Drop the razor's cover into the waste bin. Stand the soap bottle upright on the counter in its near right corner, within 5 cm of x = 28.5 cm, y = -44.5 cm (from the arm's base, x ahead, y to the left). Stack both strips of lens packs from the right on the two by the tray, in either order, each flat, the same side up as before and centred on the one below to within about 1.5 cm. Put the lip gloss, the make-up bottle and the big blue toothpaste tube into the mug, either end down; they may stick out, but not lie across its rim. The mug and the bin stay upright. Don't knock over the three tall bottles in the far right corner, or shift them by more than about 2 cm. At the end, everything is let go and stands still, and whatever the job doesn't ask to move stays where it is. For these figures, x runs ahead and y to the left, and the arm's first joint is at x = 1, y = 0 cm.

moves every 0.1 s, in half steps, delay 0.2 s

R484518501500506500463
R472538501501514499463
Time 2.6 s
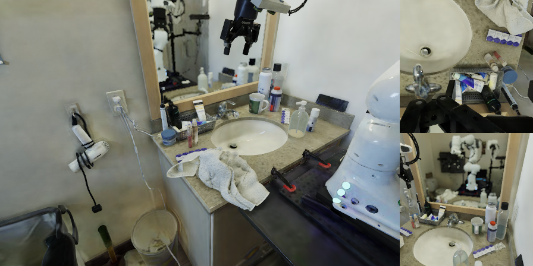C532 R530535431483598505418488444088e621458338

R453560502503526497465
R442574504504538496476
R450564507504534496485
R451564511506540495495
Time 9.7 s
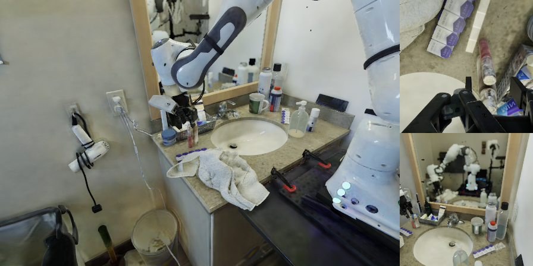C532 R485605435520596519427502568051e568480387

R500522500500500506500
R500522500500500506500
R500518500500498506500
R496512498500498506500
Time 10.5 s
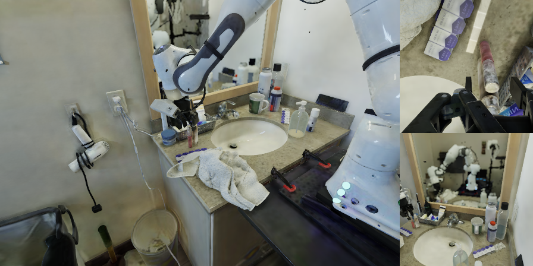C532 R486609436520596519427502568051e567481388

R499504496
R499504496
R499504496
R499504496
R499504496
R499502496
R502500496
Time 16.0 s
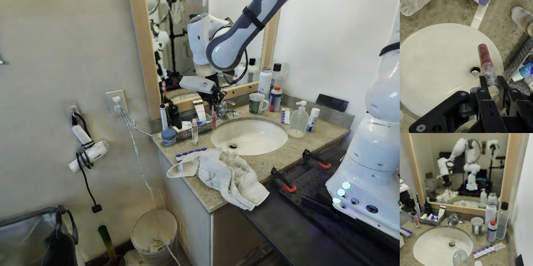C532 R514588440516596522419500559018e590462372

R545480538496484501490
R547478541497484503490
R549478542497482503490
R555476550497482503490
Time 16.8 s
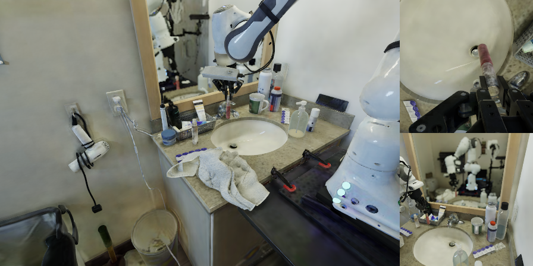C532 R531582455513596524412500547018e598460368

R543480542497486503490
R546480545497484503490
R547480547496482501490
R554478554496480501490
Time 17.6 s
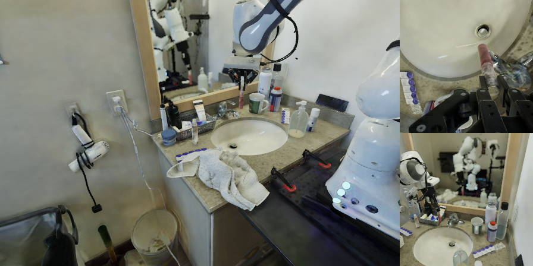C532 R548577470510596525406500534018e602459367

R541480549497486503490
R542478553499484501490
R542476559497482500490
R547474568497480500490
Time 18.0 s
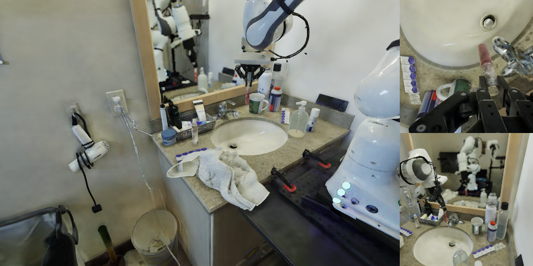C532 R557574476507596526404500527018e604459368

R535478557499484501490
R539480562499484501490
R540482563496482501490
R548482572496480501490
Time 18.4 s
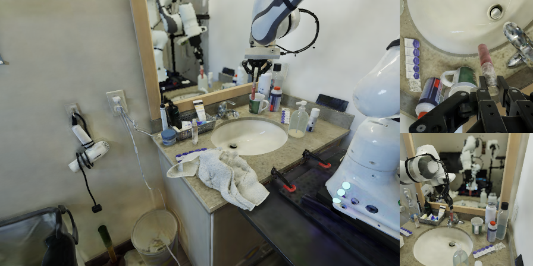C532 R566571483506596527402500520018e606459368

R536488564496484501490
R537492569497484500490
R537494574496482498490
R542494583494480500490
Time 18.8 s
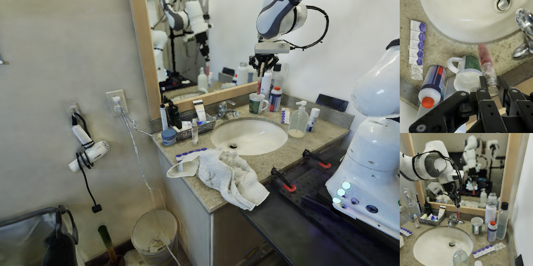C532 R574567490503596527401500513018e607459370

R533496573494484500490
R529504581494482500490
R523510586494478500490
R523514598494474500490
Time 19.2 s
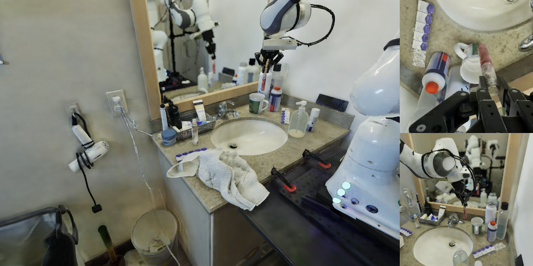C532 R582565499502596528400500506018e607460374

R515514583493478498490
R501528588492478500490
R485538586492478500490
R475542586493478501490
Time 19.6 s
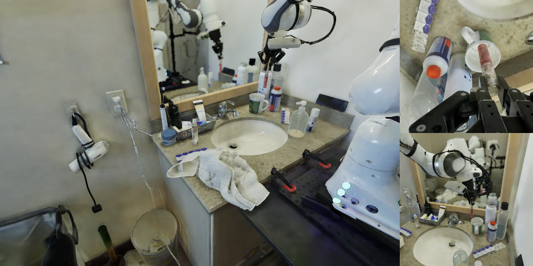C532 R587565509499596529400500496018e607462381

R474542582493480501490
R478534562493484501490
R476530554493486501490
R474528542493488501490
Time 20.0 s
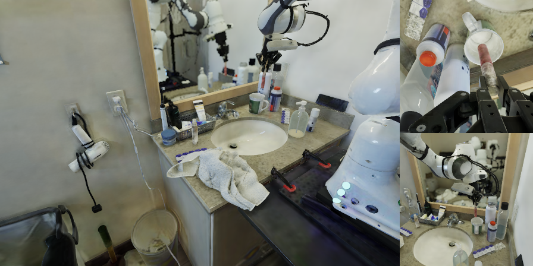C532 R586569518498596529401501488018e605466389

R472526538493490504490
R474524534493490504490
R475524533493490504490
R477524531493492501490
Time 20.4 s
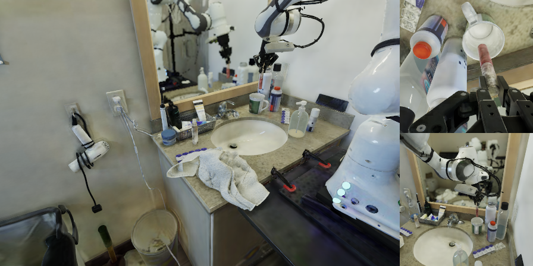C532 R584572522497596528401502484018e604469394

R477524528493492501490
R476524527493492501490
R479520524494492503490
R483518520494494503490
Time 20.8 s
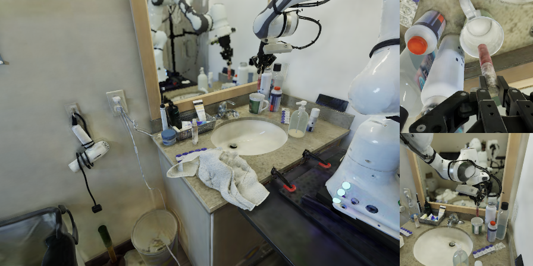C532 R583573525496596528402502482018e604471397

R485514516494494503490
R486514515494494503490
R486512515494496503490
R487512512493496504490
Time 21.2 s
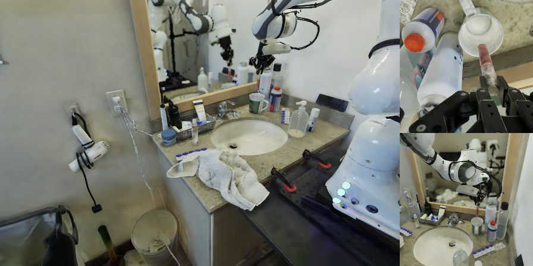C532 R582574526496596528402502480018e603472398

R487514512493496504490
R487514512493496504490
R487514512494496503490
R487514512494496503490
R487514512494496503490
R487514512494496503490
R487514512494496503490
R487512512494496503490
R491508511
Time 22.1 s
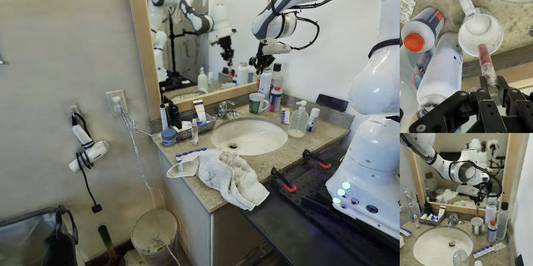C532 R581574526496596528402501480018e603472398

R497502508
R498498504
hold
hold
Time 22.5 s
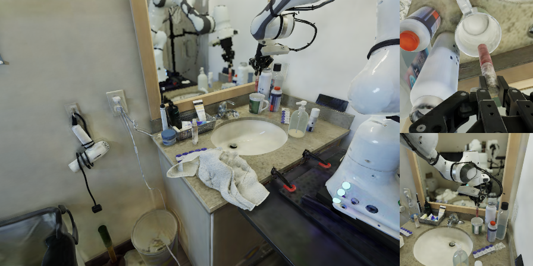C532 R580576528495596526402500479018e603474400

hold
hold
hold
hold
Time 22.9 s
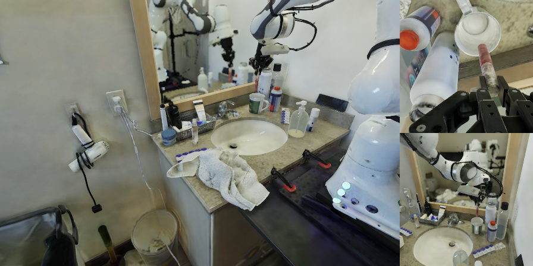C532 R580576528494597525402500478018e603474401

hold
R503518497
R504534496
R504552496
R503564497
R500568500
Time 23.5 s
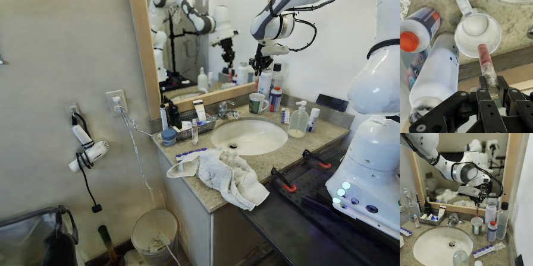C532 R580578527494597524402500478018e603475401

R499568501
R497566503
R498562504
R497560505
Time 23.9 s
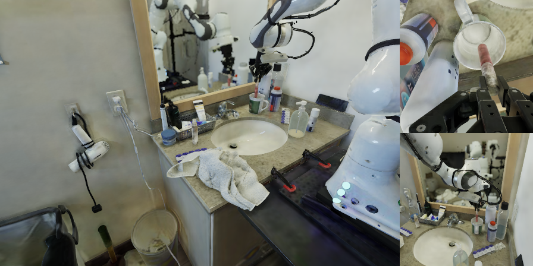C532 R581587527495597523402500478018e602478405

R497558505
R497554505
R497546505
R497538505
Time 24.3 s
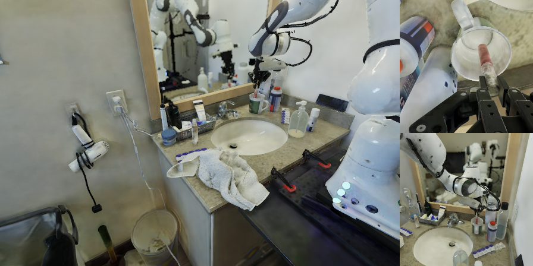C532 R580596527495597523402500478018e602481408

R497524505
R497520505
R497516505
R498518507
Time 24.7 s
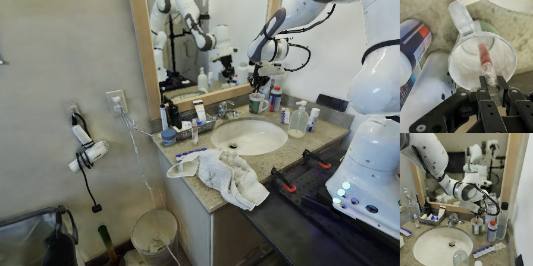C532 R580602527495597523402500478018e601483411

R498520507
R498522507
R498520507
R497512508
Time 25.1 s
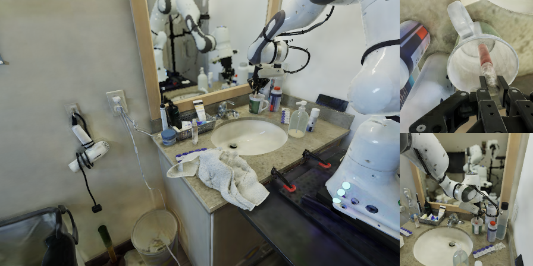C532 R580604527495597523402500478018e601484411

R497506508
R497502508
R497500508
R497500508
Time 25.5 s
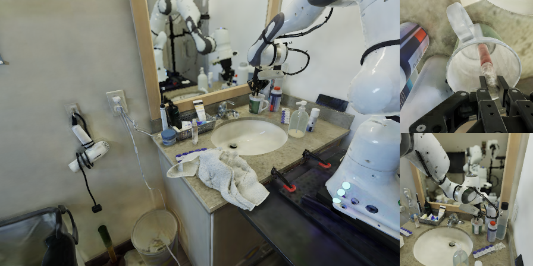C532 R580606527495597523402500478018e601485412

R498502504
hold
hold
hold
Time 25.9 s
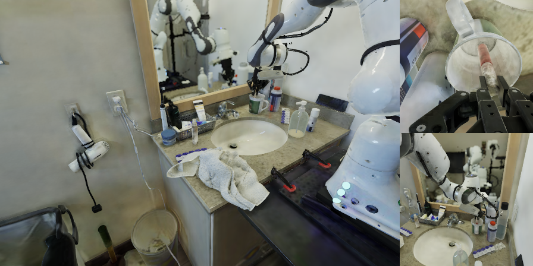C532 R580606529494597525402500478018e601486412

hold
R500500497
R500500494
R500500494
R500500494
R500498497
R500498497
R500498497
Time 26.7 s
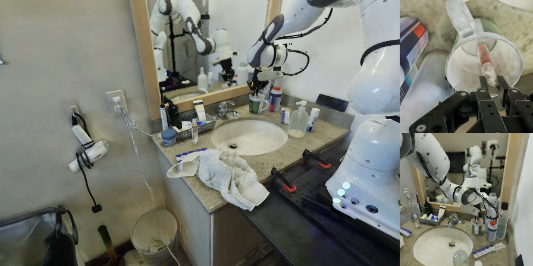C532 R580607529494597525402500478018e601486413

R500498497
R500498497
R500498497
R500498497
R500498497
R500498497
R500496497
R500496497
R500496497500500500514
R501496499500500500510
R501496499500500500510
R501496499
R501496499
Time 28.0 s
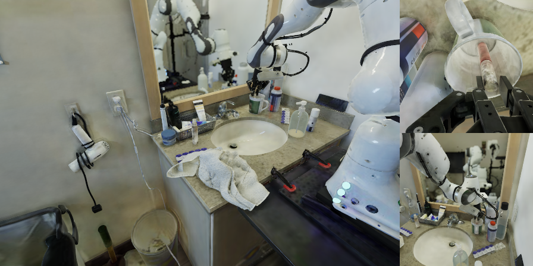C532 R579607529494597525402500478026e601486413

R501496499
R501496499
R503496497
R502498496
R502498496
R502500496
hold
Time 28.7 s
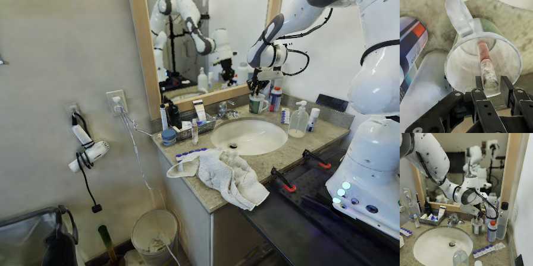C532 R579607528494596526402500478027e601486412

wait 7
R502478493
R505456488499502499500
R515434463499518499500
R526422439497532500500
R533434420494546500500
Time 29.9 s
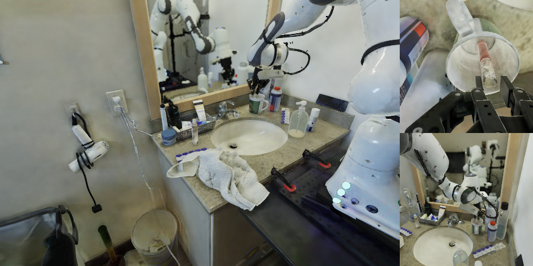C532 R580604528494596526402500479027e601484410

R536448409494552500500
R538462404494556500500
R539472406495558497500
R541476410495558497500
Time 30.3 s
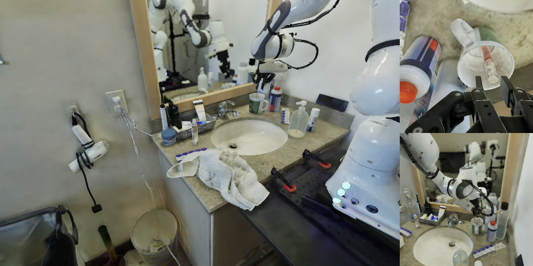C532 R584594520498596527400498499027e600475401

R539474414497558497500
R539472417497558497500
R540470419497558497500
R540468419497558497500
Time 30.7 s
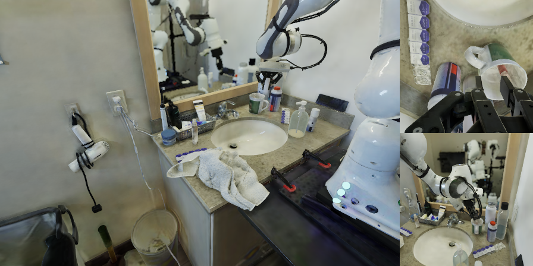C532 R590591508505597525404498528027e600469392

R540466419497558497500
R542466417497558497500
R542466417497558497500
R545464415499558496500
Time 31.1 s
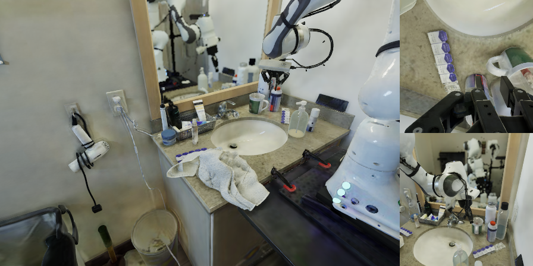C532 R595588497512597521416498554027e603464384

R546464413499558496500
R549464411500556494500
R549464411500554494500
R541468429502542496500
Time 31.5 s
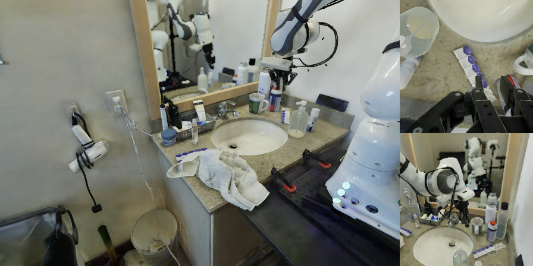C532 R601585484517597515435499576027e608460375

R542470430502538496500
R546474432502534496500
R549476435502530493500
R546476443502526493500
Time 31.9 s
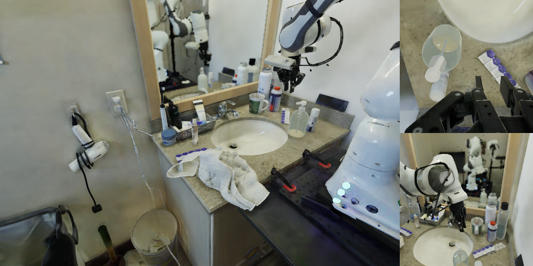C532 R606582472519598510453500588027e614458366

R541476453503520492500
R537478464505516493500
R533480474505512493500
R531480481503510492500
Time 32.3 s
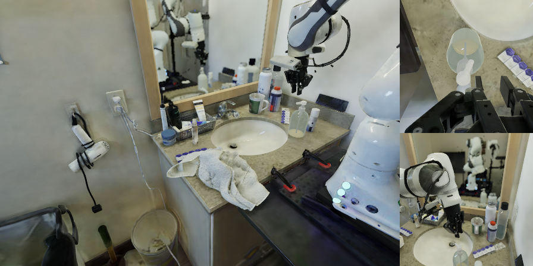C532 R610582463519598507463501593027e619457358

R528480486503508492500
R528480489503508492500
R527482492503508492500
R527482492503508492500
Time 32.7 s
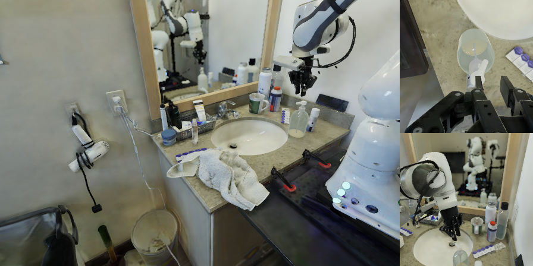C532 R612582458519598507466500594027e621457354

R527482494502506490500
R525480501503506489500
R522480507503504489500
R521480511505504490500
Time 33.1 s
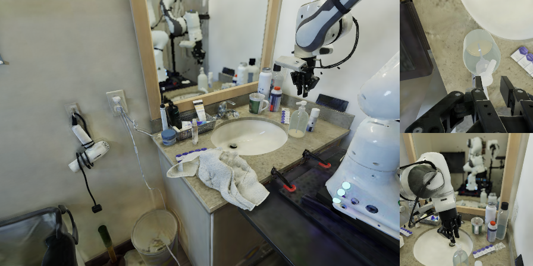C532 R613582455519598506468500595027e623457351

R521480511503504492500
R521482511503504492500
R521482511502504490500
R521482511502504490500
R521482511502504490500
R519482512503504492500
R519482512505504490500
R518482514503504492500
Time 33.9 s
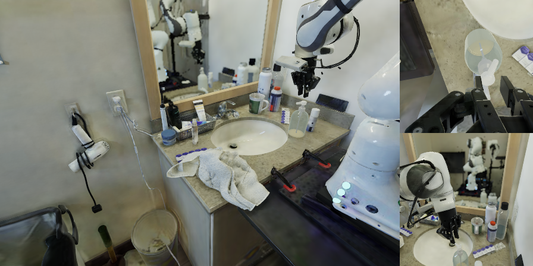C532 R613582455519598506468500595027e623457350

R515484511503504492500
R515486511502502493500
R515486511502502493500
R515486511502502493500
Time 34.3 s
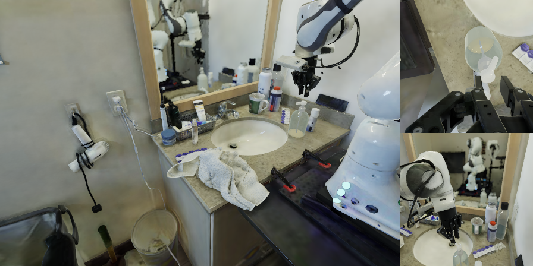C532 R614581455520598507468500595027e623457350

R513486512502502493500
R513486512502502493500
R513486512502502493500
R513486512502502493500
R513486512502502493500
R512486511502502493500
R508490509
R505494506
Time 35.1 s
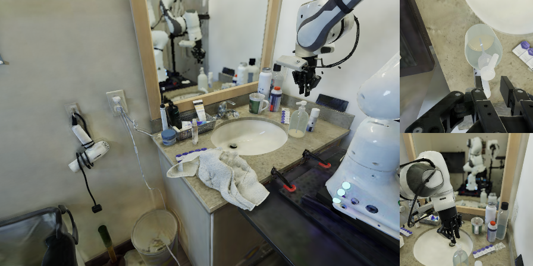C532 R615580456522597507469500595027e623457350

R503498503
hold
hold
R504518504500500500528
R505538506500500500528
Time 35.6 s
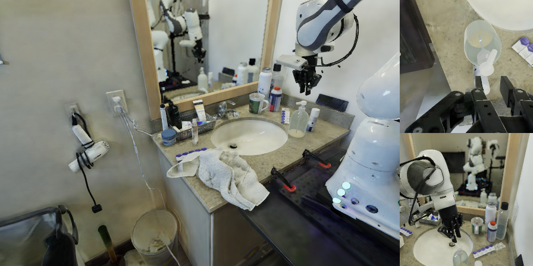C532 R615579456523597507469500595027e623457350

R507560507500500500526
R506576510501500501516
R504572510501500501506
R505568509
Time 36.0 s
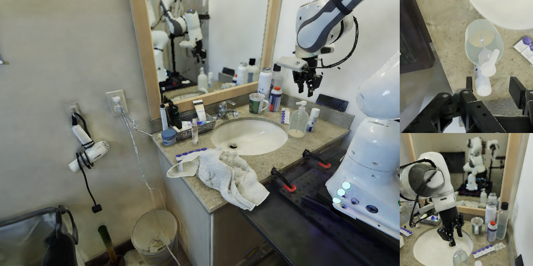C532 R616582456524597507469501595053e622457352

R504560510
R504554510
R504544510
R502540509
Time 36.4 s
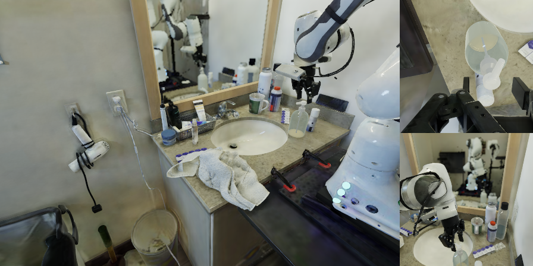C532 R617590456524597506469502595056e619457358

R502536509
R504536507
R504536507
R503536506
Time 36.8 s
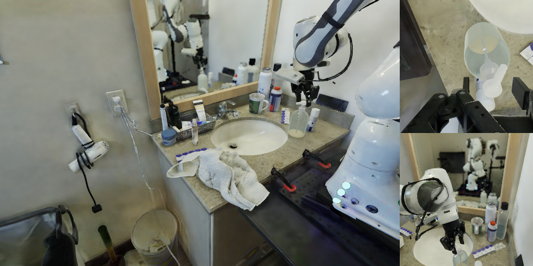C532 R617593457524597506469502595056e617457361

R503536506
R501530504
R501524504
R501520504
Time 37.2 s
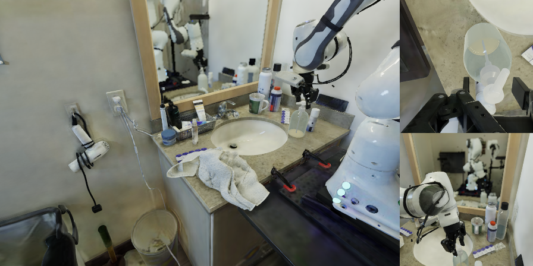C532 R618596457524597506469502595056e616458364

R501516504
R501516504
R501516504
R501516504
R501516504
R501516504
R500514503
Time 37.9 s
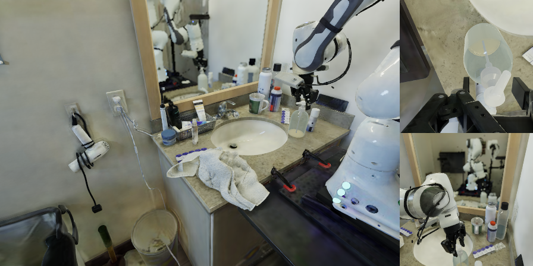C532 R618597457524597506469502595056e616458365

R500510503
R499504501
hold
hold
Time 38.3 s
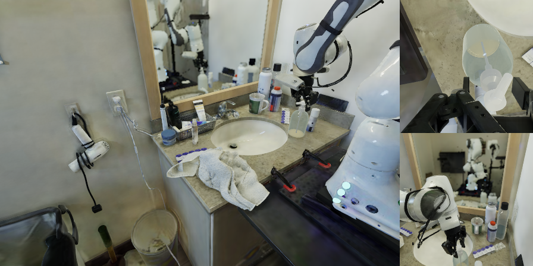C532 R618599457523597507469500595056e615458366

hold
R499498501500500500460
R499498501500500500460
R499498501500500500460
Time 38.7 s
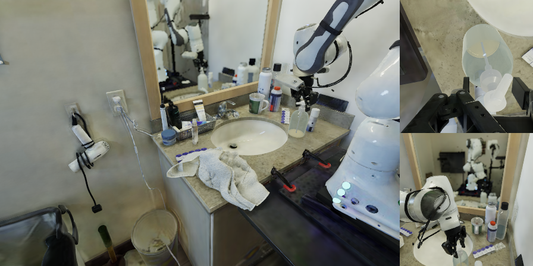C532 R618599457523597507469500595054e615458366

R499498501500500500460
R499498501500500500468
R499498501500500500478
R499498501500500500481
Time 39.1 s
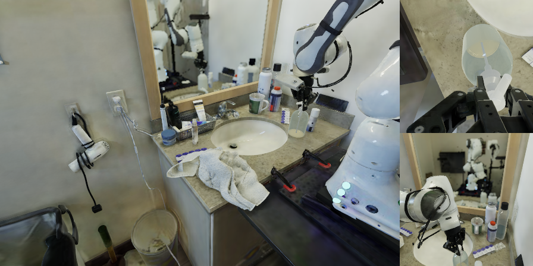C532 R618599457523597507469500595021e615458366

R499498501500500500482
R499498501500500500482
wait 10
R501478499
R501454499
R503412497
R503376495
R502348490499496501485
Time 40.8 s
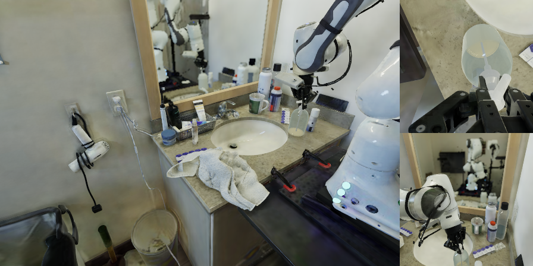C532 R618597459524597508470500595017e616458364

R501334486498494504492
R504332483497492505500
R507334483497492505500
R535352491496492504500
